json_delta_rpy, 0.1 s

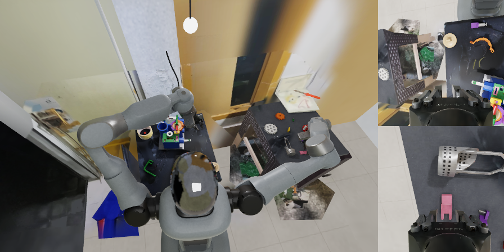R 335 -780 27, -7 -21 -97, 100 0 -7, 39. L 393 -72 331, 9 -31 -95, -8 94 -32, 22. Camera -173 16 1247, 54 -3 -84, -8 -100 -2

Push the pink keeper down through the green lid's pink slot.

{}
